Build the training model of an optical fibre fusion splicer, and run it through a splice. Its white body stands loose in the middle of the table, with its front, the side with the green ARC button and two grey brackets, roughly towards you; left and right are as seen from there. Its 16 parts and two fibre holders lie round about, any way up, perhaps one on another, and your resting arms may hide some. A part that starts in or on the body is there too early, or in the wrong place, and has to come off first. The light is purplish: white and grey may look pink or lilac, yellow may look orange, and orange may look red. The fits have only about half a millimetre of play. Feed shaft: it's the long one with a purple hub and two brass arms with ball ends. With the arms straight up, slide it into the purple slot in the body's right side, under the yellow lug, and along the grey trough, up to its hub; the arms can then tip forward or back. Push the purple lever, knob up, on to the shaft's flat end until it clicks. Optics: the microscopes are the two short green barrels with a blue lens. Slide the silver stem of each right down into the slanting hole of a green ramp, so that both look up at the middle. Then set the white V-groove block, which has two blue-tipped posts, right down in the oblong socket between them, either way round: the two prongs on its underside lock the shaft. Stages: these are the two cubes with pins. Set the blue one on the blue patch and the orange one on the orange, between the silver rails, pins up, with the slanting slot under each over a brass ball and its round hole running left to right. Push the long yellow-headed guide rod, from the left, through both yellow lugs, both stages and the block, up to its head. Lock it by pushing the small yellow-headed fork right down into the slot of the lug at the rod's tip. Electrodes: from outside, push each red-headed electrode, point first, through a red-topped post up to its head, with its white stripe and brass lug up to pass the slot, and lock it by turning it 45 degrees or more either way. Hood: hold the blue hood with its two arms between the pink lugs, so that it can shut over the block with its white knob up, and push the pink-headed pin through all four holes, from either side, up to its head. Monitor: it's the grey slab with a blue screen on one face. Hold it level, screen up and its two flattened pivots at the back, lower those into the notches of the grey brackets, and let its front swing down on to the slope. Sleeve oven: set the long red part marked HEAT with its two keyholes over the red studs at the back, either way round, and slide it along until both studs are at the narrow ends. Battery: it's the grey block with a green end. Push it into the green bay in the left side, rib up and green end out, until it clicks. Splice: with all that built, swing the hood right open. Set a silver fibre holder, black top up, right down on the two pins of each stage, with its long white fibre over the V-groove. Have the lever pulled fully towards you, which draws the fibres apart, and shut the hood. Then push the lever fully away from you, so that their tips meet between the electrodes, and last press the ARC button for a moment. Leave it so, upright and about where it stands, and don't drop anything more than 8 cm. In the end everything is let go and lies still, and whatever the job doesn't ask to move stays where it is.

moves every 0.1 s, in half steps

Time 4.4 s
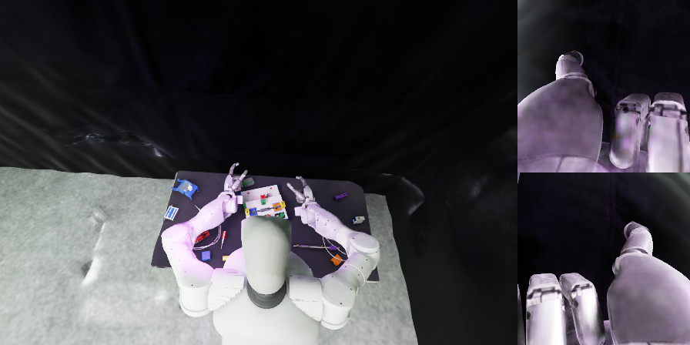C559 R554795415421502562446448433094e612746308 L485783427577476559458550575095e420757320

R503488499500500500495 L498488499500500500493
R506478500500500500495 L494476500500500500493
R510474501 L489472501
R508474501 L491472501499500502500
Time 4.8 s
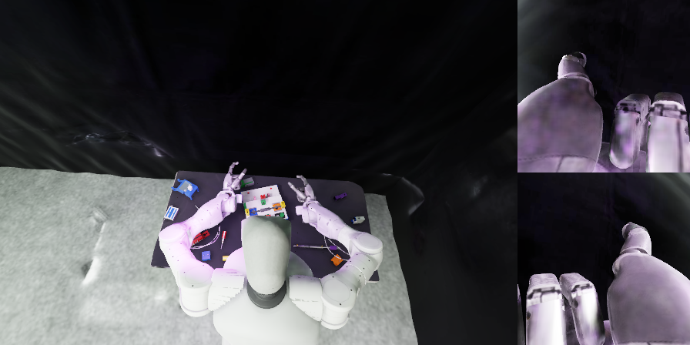C559 R555790414421501562447448433090e614743307 L484778427577476559458550575089e418756320

R508474501 L491472501
R508472501 L492472499e487498489
R510472501501500498500 L492472499e487500489
R508476501 L492476499499502502500
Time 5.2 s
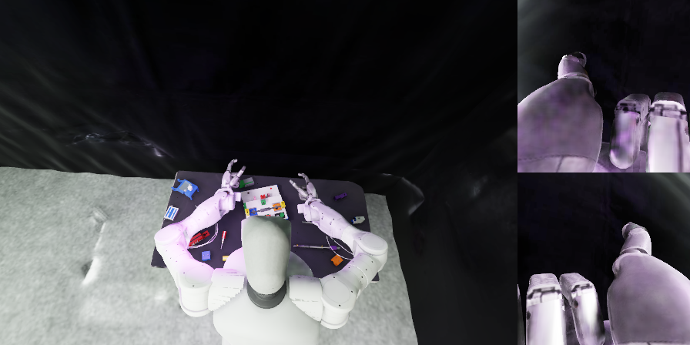C559 R556785414421502561447449433090e616741306 L483773427577477559458550575089e415754319

R509476499498496493462 L491480497499506508463
R510476495496490488462 L490480492500508513463
R511472493498490487489 L488478492499510515489
R511472493498490487500 L488478492497510516500
